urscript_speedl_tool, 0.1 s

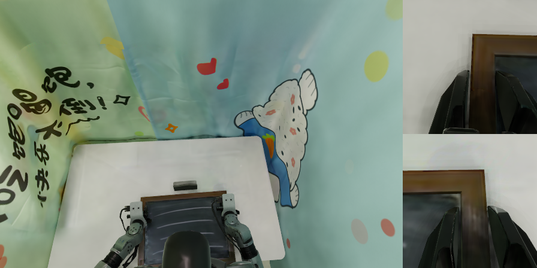R 126 1053 206, -5 71 70, 100 1 6, 25. L -248 1053 174, -6 70 71, 100 0 8, 25. Camera 1066, 1 88 47, 100 -2 0

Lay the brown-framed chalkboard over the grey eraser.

speedl(in_tool([0.043, 0.008, -0.060, 0.00, 0.27, 0.01]), a=5) # right
rq_move(255) # right
speedl(in_tool([0.050, 0.010, -0.051, 0.00, 0.26, 0.01]), a=5) # left
rq_move(255) # left
